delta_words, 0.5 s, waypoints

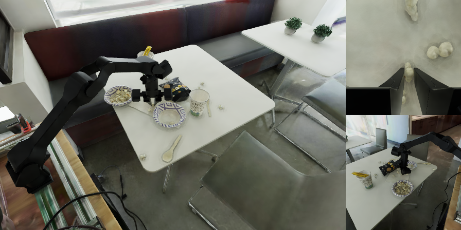R -81 606 604, -3 99 16, 99 1 10, 12. Camera 622, 2 75 66, 100 -3 0

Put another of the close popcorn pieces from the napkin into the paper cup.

R up 27 tipaway 1 cw 3 tipright 1 close 2
